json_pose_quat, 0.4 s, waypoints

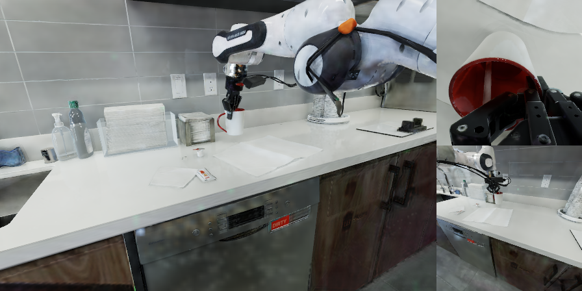R 848 3 127, 20 8 -98, -58 82 -5, 7. Camera 18 388 283, 89 -35 -30, -38 -93 -5
{"arm": {"position": [0.848, 0.003, 0.127], "rotation": [0.107, -0.304, 0.947, 0.006], "gripper": 0.007}}

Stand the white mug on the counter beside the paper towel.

{"arm": {"position": [0.847, 0.012, 0.113], "rotation": [0.102, -0.380, 0.919, 0.009], "gripper": 0.000}}
